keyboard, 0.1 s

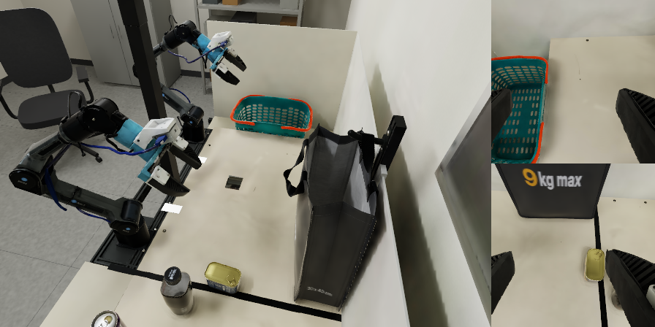R -137 503 516, 75 64 -16, -18 -4 -98, 85. L -24 490 1066, 77 61 -19, -26 3 -97, 92. Camera 825, 0 67 75, 100 0 0

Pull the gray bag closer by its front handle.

R> d11 r4 w3 l1 x4
